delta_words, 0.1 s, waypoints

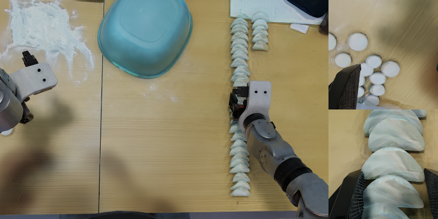R 274 854 187, -1 71 70, 100 2 0, 42. L -202 755 137, 2 100 0, 51 -1 -86, 56. Camera 865, 10 98 17, 99 -10 0

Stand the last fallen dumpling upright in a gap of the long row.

R right 1 up 3 away 4 tipaway 0 open 1 L right 0 tipaway 0 open 1
